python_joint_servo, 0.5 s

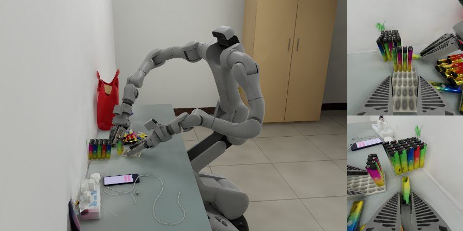R joints -5 -71 -92 -111 71 -24 1, 440 -133 19, 51 49 -70, 70 -72 0, 25. L joints 74 31 29 -127 -33 46 14, 383 -11 20, 72 -45 -52, -53 -85 0, 65. Base. Camera 909 1592 826, -41 -85 -34, -90 44 0
right.servo_j([-0.092, -1.239, -1.600, -1.933, 1.247, -0.420, 0.018])
right.gripper.move(0.025)
left.servo_j([1.296, 0.548, 0.503, -2.220, -0.577, 0.804, 0.236])
left.gripper.move(0.065)
base.move(0.000, 0.000, 0.000)

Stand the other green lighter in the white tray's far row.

right.servo_j([-0.093, -1.239, -1.600, -1.929, 1.245, -0.417, 0.028])
right.gripper.move(0.013)
left.servo_j([1.296, 0.547, 0.505, -2.217, -0.578, 0.808, 0.237])
left.gripper.move(0.061)
